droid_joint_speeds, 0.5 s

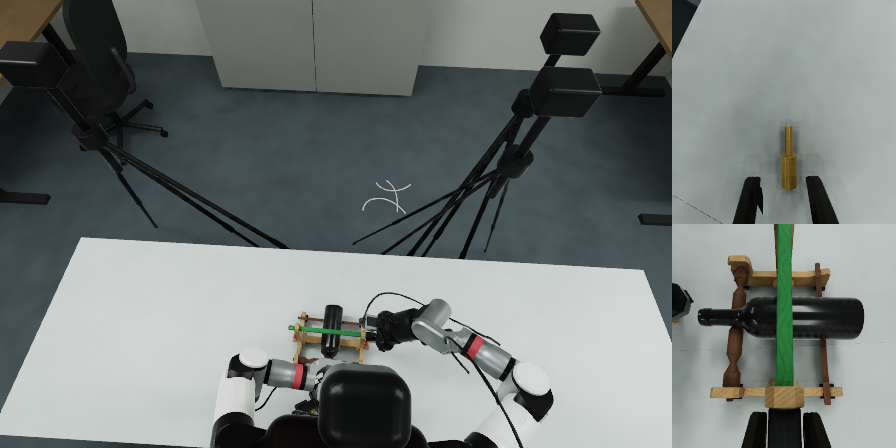R joints -66 -65 54 -103 87 -53 50, 352 -79 191, 2 69 -72, 100 -3 0, 23. L joints -66 27 -83 -97 55 92 -124, 133 85 29, -28 45 -85, 86 52 -1, 24. Camera 72 29 1395, 50 2 -87, 7 -100 1

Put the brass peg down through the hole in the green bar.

[0.00, 0.00, 0.00, 0.00, 0.00, 0.00, 0.00, 1.00, -0.04, 0.00, -0.06, 0.03, 0.03, -0.06, -0.01, 0.51]
